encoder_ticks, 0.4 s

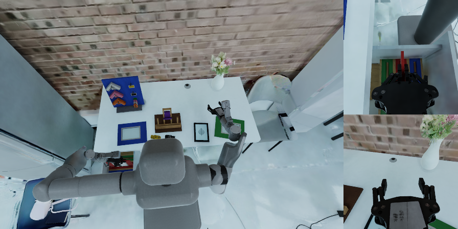R joints -5 14 32 -124 3 49 44, 465 -343 220, 94 21 -28, 22 -98 1, 70. L joints -52 90 101 -97 -30 -27 -47, 206 301 -26, 0 -70 -71, -100 0 0, 6. Camera -121 -28 1220, 47 -2 -88, -7 -100 -1
1996,2205,2411,633,2083,2604,2550,70,1462,3072,3197,942,1710,1746,1508,6

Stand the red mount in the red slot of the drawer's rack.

1996,2205,2411,633,2083,2604,2550,70,1481,3030,3214,992,1720,1720,1539,0
